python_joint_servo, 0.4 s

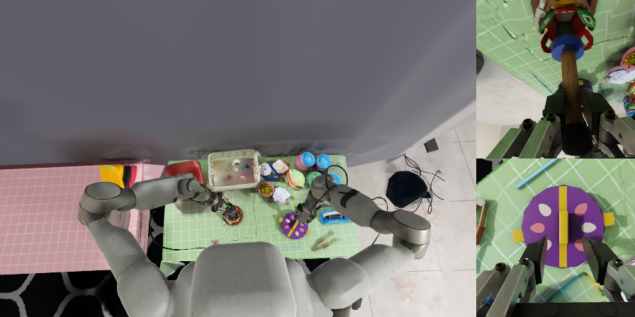R joints -16 31 -60 86 -19 25 -56, 271 -285 96, -25 18 -95, 60 80 0, 42. L joints -10 -53 94 -86 143 5 -33, 324 27 158, -23 -62 -75, 94 -33 -1, 17. Camera 69 -4 1486, 36 0 -93, -4 -100 -1
right.servo_j([-0.281, 0.538, -1.051, 1.503, -0.330, 0.431, -0.982])
right.gripper.move(0.042)
left.servo_j([-0.175, -0.921, 1.636, -1.497, 2.500, 0.090, -0.570])
left.gripper.move(0.017)

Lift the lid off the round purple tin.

left.servo_j([-0.192, -0.909, 1.630, -1.522, 2.492, 0.083, -0.576])
left.gripper.move(0.000)
